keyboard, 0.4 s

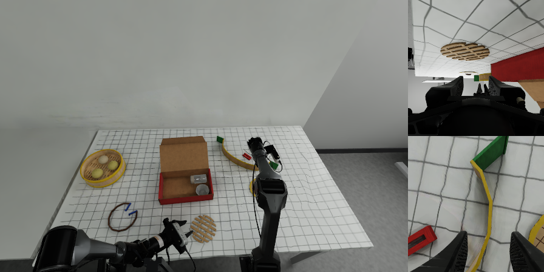R 329 824 575, 37 91 17, 23 9 -97, 36. L -57 829 237, 70 50 51, -59 -1 81, 43. Camera 910, 1 73 68, 100 -2 0

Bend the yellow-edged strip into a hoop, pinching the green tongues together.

R> a1 f3 s1 x1
